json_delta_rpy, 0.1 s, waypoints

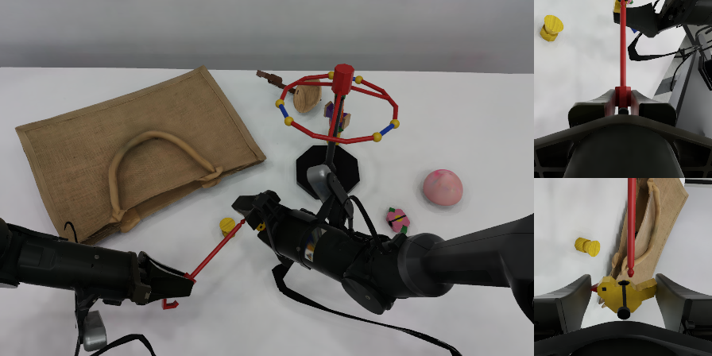R 302 40 123, 55 66 -51, 23 47 85, 65. L 206 141 107, 5 -83 -56, -56 -48 67, 18. Camera 4 1 698, 54 4 -84, 3 -100 -2

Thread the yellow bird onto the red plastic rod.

{"right": {"position": {"x": 2.7, "y": 3.0, "z": 5.5}, "rotation": {"roll": 0.3, "pitch": -0.7, "yaw": 0.7}, "grip": 0.24}, "left": {"position": {"x": 0.1, "y": 0.0, "z": 0.0}, "rotation": {"roll": 0.3, "pitch": 0.3, "yaw": 0.4}, "grip": 0.00}}
